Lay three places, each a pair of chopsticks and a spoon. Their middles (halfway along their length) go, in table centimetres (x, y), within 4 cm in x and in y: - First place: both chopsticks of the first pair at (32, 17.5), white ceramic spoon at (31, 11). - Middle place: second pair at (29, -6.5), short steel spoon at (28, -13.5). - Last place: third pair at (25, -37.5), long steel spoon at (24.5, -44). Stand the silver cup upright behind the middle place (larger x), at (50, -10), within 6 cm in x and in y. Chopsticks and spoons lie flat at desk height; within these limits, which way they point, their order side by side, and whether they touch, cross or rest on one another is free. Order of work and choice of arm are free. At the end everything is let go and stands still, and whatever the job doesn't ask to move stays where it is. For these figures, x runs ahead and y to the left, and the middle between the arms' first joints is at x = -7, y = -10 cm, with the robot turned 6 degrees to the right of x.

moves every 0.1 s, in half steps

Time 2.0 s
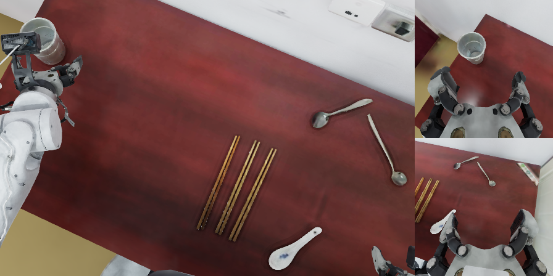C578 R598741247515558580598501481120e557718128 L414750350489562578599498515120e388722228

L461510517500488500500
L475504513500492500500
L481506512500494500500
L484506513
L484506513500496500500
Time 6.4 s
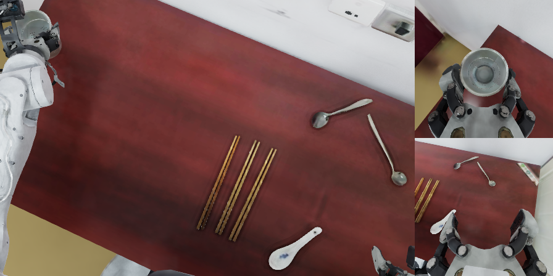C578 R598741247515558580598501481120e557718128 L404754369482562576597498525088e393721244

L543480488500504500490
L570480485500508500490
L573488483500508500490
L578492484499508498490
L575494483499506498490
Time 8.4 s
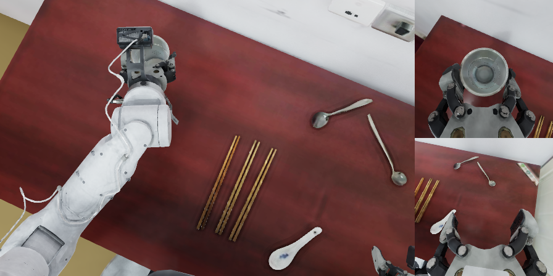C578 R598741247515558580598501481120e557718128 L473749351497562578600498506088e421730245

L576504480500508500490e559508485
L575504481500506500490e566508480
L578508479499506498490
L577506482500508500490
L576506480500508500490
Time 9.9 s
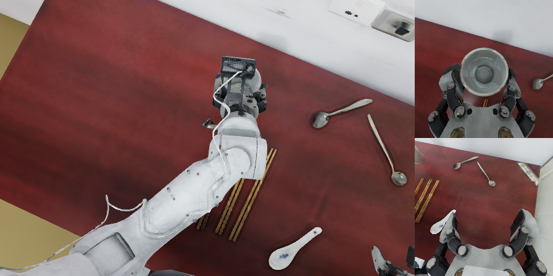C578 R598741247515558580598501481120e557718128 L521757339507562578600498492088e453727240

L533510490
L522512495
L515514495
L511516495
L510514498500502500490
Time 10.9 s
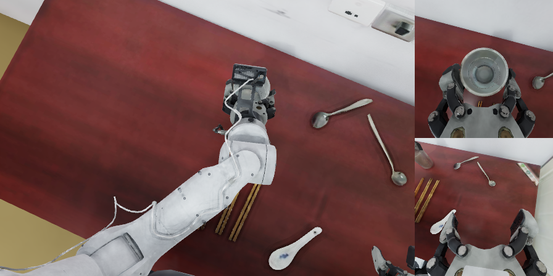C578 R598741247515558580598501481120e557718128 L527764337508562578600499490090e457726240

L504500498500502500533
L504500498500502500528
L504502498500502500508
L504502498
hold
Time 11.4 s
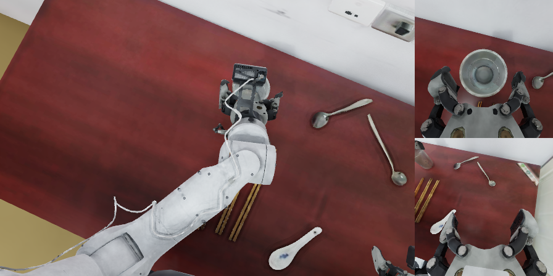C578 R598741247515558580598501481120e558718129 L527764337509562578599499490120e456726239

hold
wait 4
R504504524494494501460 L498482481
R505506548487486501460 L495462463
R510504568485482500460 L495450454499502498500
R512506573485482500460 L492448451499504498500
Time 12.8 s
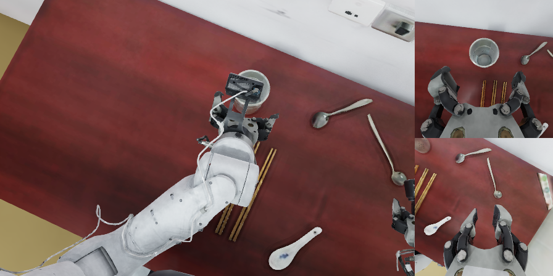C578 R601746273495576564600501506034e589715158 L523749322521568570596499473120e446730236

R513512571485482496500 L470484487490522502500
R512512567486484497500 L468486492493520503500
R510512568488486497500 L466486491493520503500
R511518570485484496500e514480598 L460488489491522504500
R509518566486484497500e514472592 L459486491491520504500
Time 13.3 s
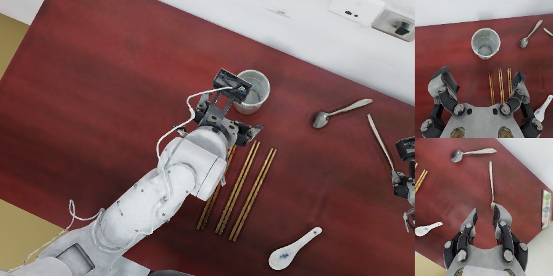C578 R603752289489585552598500521034e594713182 L515747317533575558588498452120e435732239

R511524561488486497500 L445484489493514505500
R508534560488486497500 L433484486495512504500
R506536554488486497500 L435486485494510502500
R504538540492492497500 L431488486485506511500
R503544527495496498500e493484540 L427490483475504517500
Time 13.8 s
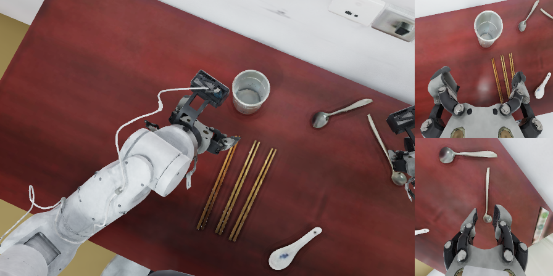C578 R605762301486590542595500532034e592709201 L504744310537582544582493443120e418727249

R499532513e500486520 L424492505486500523500e356354680
R502510504 L432488514487500525500e423368618
L454490498478506525500
L457486506478504525500
L461488506477504523500
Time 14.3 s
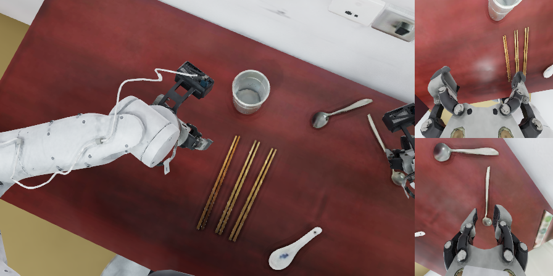C578 R605765302487590541595500532034e592708203 L489743308519595523581498441120e399695280

L463490505475504524500
L465490504475504524500e514398546
L468490507476504526500
Re509490496 L472490510480504524500
Re509488496 L483492507487504514500
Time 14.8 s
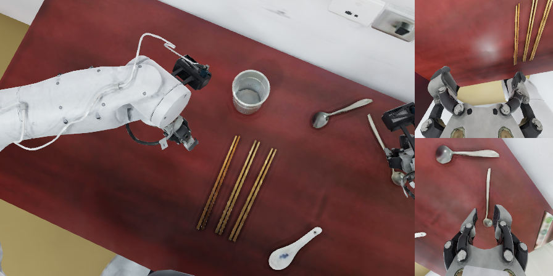C578 R605764302486590541595500532034e592707203 L481742307500600500578500438120e403674290

R506500498 L487494506490502513500
L487496499488502514500
L488496503488504514500
L488496503488502512500
L493496503494500507500
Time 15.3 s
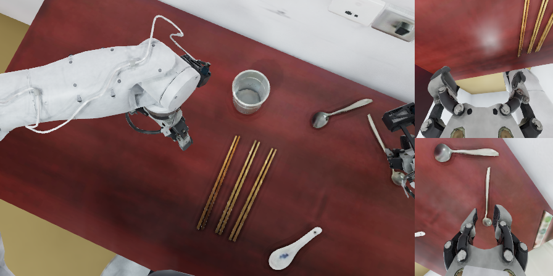C578 R605764302486590541595500532034e593706203 L478742306490599488577500436120e409665292

L493496503494502507500
L490498498490504511500e529462507
L492496501491502510500
L497496508
hold
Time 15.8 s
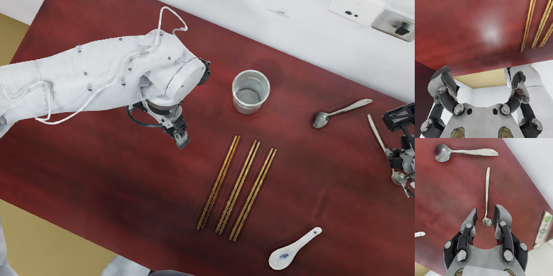C578 R605764302486590541595500532034e593706203 L476742306484597483576501435120e413660293

hold
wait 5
R504524500
R507548501
R502564499
R497564499
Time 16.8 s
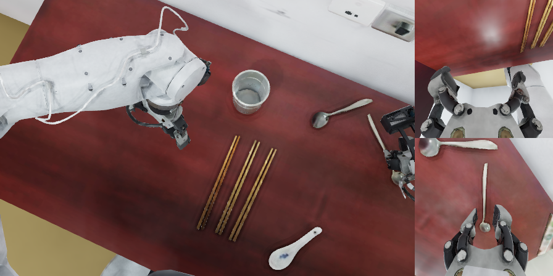C578 R607773303487590542595499532034e591707205 L476741306484597483576501435120e413660294

R497548497
R494532496
R495518498
R495516498
R496510500500500500465
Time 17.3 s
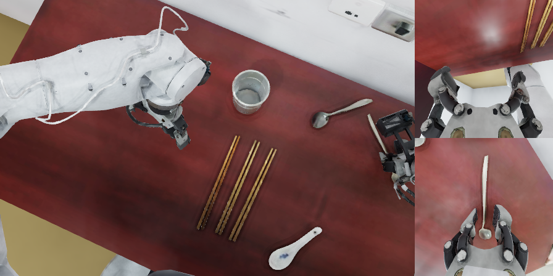C578 R607779302487590541595499532027e590708206 L476741306484597483576501435120e413660294

R496506500500500500465
R496504500500498500479
R497504497500498500493
R497504497498500501493
R497504497498500501493
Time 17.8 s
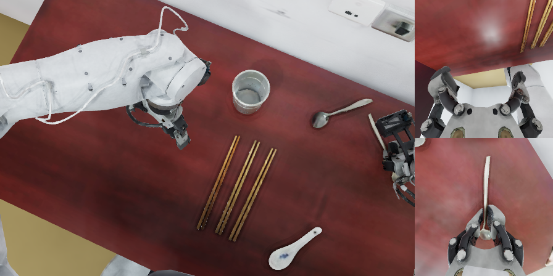C578 R607779302487590542595499532008e590708206 L476741306484597483576501435120e413660294

R497490499
R497478499
R501452502
R503432501
R503452503
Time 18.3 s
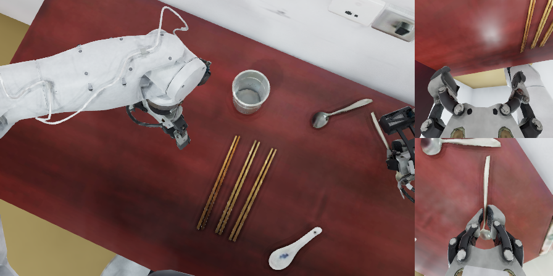C578 R606771302486590540595500532008e592707204 L476741306484597483576501435120e413660294

R504480505
R503496501
R503496501
R503496501
R501496502
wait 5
R493486479500506500493
R487474460500514500493
R479482442500518500493
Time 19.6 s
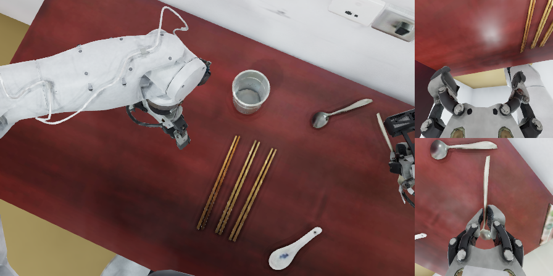C578 R605765298490590542597500524008e594708197 L476741306484597483576501435120e413660294

R472492431500520500493
R472498429500518500493
R472502429500518500493
R471504428498520501493
R472506429498520501493
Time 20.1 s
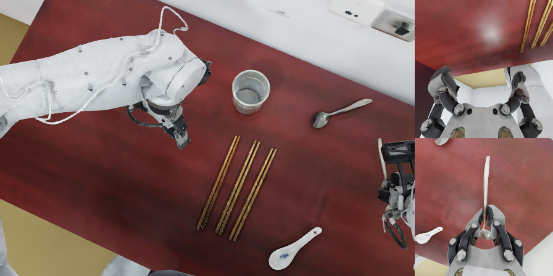C578 R599763281498590544600500504008e597710176 L476741306484597483576501435120e413660294

R472508429498520501493
R471512428498520501493
R471512432500520500493
R471516432499520498493
R471522428498520501493
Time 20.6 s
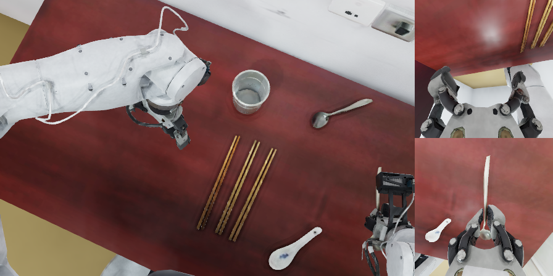C578 R593765266507590544599500484008e598706160 L476741306484597483576501435120e413660294

R472524429498518501493
R474530435498516501493
R476534445498514501493
R479534452496512502493
R483526461498510501493
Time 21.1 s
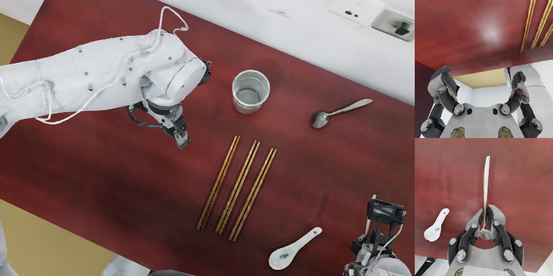C578 R588771253513590542596500470008e597702150 L476741306484597483576501435120e413660294

R491518475500506500493
R494520485
R497522493499502498493
R497522493
R495518493
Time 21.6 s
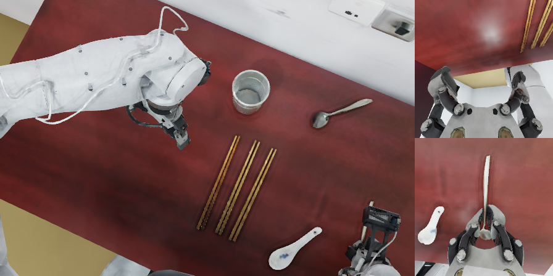C578 R587775250515590542594499467008e595703148 L476741306484597483576501435120e413660294

R498516494498502501493
R496518495
R497514497
R499512498
R499512498
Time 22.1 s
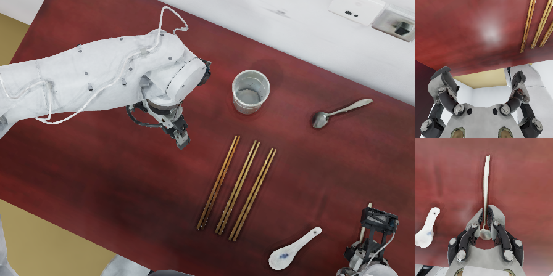C578 R587778249515590541594499466008e595704148 L476741306484597483576501435120e413660294

R497508497500500500519
R497506497501500502519
R497504497501500502514
R498504496
hold
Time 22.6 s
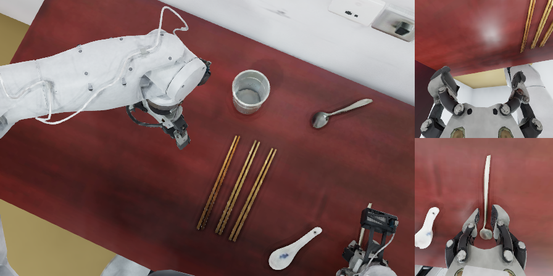C578 R587779249515590541594500466025e594704147 L476741306484597483576501435120e413660294

hold
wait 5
R500478500 L518506486505496496460
R500458500 L536510473511490491460
R502440499 L549516461515486489460
R499434494 L553520457514486487460e510498502
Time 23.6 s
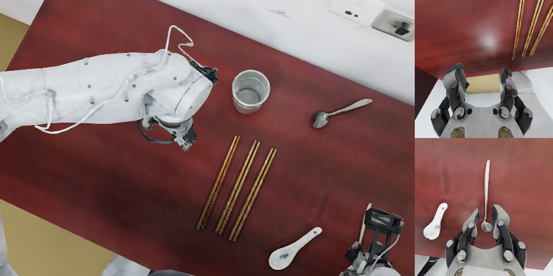C578 R587771249514590541594501466025e597699146 L484744301492599490582501442068e414661294

R499442494 L546520460512490488460e512494503
R499444492 L540520467514490492474
R497440488 L547524462516486491490
R499446492 L545524459514488492500
R499456492 L543530459512490493500
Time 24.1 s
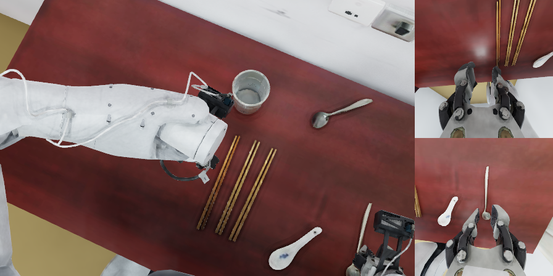C578 R586756247514590541594501466025e600690144 L497750291502600500588498452035e420660294

R498460490 L541534478522488495500
R499466492e495496489 L534534479520488496500e578444494
R498484496 L528538479518490497500e566480496
R497496499 L523538483514494498500
L518536481508496499500
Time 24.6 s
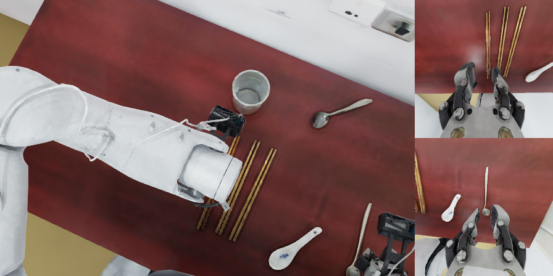C578 R586751245514590541594500466025e600689143 L506758286506599515592500461035e436652294

L516532482506496498500
L512520488e531498495
L506518493502498499500e530488494
L503516503
L501516502
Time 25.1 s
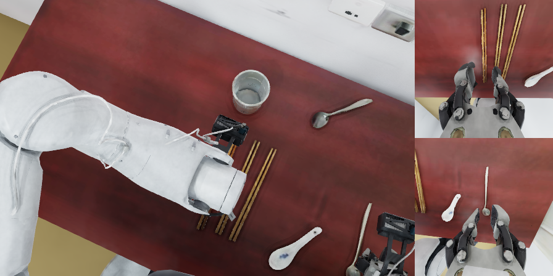C578 R586751245514590541594500466025e600689143 L509763284507598517593500463035e442653293

L501516497
L499514498e530478489
L501514497502498499500e537470486
L500508509505500502500
L500510504
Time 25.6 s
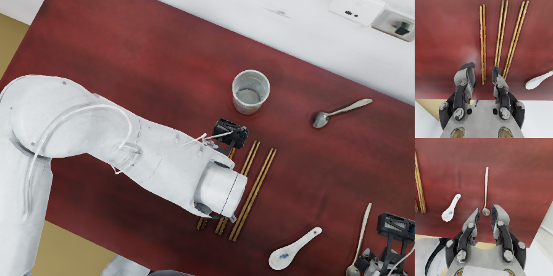C578 R586751245514590541594500466025e600689143 L509766283507598518593500464035e447650291

L501508502
L500506500e521480489
Le519478489
L499498507
hold
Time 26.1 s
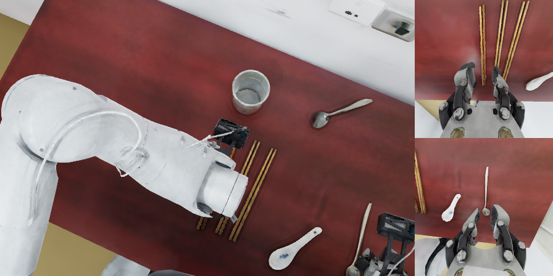C578 R586751245514590541594500466025e600689143 L510767284507598518593500463035e450648290

hold
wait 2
L497516499
L497534499
L497556497500500500500
L497566497e532534493
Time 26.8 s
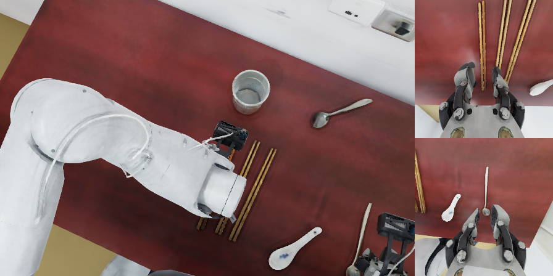C578 R586751245514590541594500466025e600689143 L510775284508598518593499464035e452653290

L495560498e533528490
L496548502
L498530501
L497518499
L501510502
